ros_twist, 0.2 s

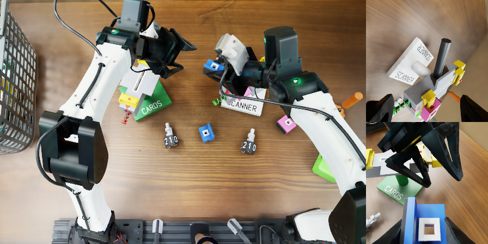R 384 -40 222, 40 74 -55, 88 -47 1, 34. L 446 34 175, 22 -71 -67, 49 -51 70, 61. Camera 30 32 906, 30 1 -95, 0 -100 -1

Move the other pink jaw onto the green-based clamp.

right_twist: {linear: {x: 0.000, y: 0.000, z: 0.000}, angular: {x: 0.00, y: 0.00, z: 0.00}}
right_gripper: {position: 0.023}
left_twist: {linear: {x: 0.054, y: -0.130, z: -0.037}, angular: {x: 0.00, y: -0.02, z: -0.21}}
left_gripper: {position: 0.062}
